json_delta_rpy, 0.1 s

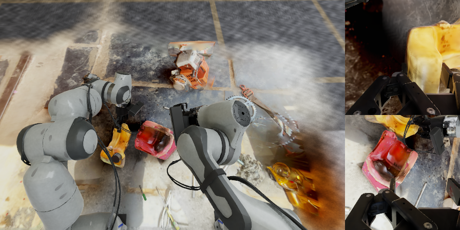R 372 -21 377, 32 49 -81, 89 14 44, 76. L 505 274 59, -48 18 -86, -81 29 51, 52. Camera 38 1 1071, 48 -3 -88, -4 -100 1

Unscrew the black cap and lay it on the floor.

{"right": {"position": {"x": 0.2, "y": 9.0, "z": 0.5}}, "left": {"position": {"x": 0.1, "y": 5.2, "z": 9.0}, "rotation": {"roll": -0.1, "pitch": 0.3, "yaw": 1.4}, "grip": 0.13}}
